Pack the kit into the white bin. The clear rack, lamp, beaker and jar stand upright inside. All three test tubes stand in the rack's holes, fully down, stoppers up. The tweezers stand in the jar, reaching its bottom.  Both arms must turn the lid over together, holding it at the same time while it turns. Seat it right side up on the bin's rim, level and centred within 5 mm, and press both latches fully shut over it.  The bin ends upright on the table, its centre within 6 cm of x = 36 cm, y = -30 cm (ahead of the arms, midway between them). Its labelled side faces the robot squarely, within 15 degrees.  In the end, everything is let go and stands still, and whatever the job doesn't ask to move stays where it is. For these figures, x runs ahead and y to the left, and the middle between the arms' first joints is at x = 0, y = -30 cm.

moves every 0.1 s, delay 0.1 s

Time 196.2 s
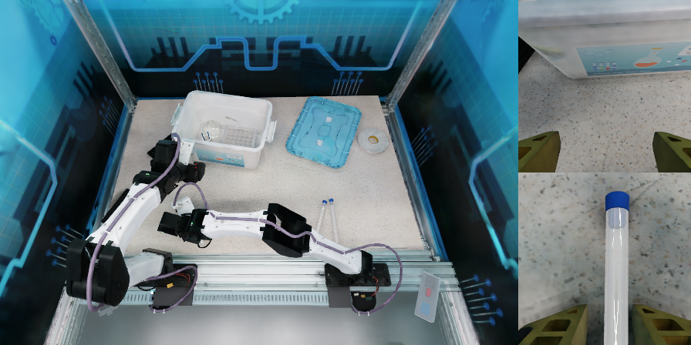C560 R443736332474585545584497555026 L444697374512574567598500482058

R509460503504506500500 L496493506497501500500
R503445505508509506500 L498497504
R497439507511509510500 L500501502498501500500
R499434507515511513500 L500502502
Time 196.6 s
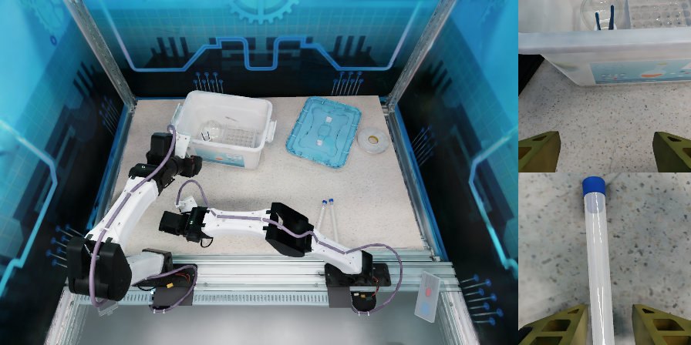C560 R448731331481587545585492552026 L443694376511574566599500483058

R504434502516511514500 L500501502
R509440497516511513500 L500500502
R517447498513510510508 L501504498496502501500
R522452502510509508508 L500508494494503501500
